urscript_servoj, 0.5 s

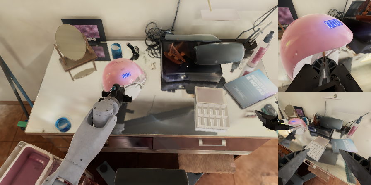R joints 11 33 -11 -120 65 33 31, 355 -394 229, 74 30 -59, 39 -92 2, 82. L joints 78 -67 -64 -92 -32 32 14, 567 136 13, 85 -17 -50, -21 -98 -1, 3. Camera 13 5 860, 53 5 -84, 3 -100 -4
servoj([0.1993, 0.5731, -0.1971, -2.0982, 1.1375, 0.5846, 0.5460]) # right
rq_move(1) # right
servoj([1.3588, -1.1656, -1.1256, -1.5981, -0.5615, 0.5583, 0.2453]) # left
rq_move(247) # left

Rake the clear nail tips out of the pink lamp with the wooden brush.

servoj([1.3478, -1.1914, -1.1036, -1.5888, -0.5484, 0.5557, 0.2315]) # left
rq_move(255) # left
